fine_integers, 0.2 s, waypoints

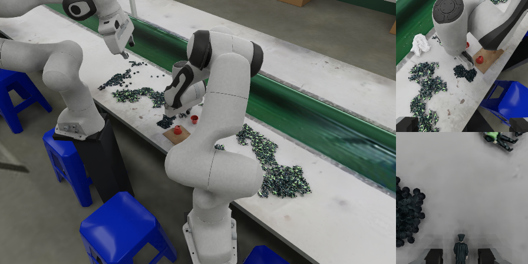R 360 93 16, 0 -1 -100, 98 -20 0, 30. L 212 237 376, 17 -20 -96, -80 -60 -1, 78. Camera -339 -629 941, 51 46 -73, 67 -74 -1
35995,9335,1555,24281,19833,-97,3018,21187,23706,37644,26920,-13496,3670,7774

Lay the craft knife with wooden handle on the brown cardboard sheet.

36016,9542,3304,24223,19986,-109,3080,21194,23704,37649,26922,-13496,3668,7774
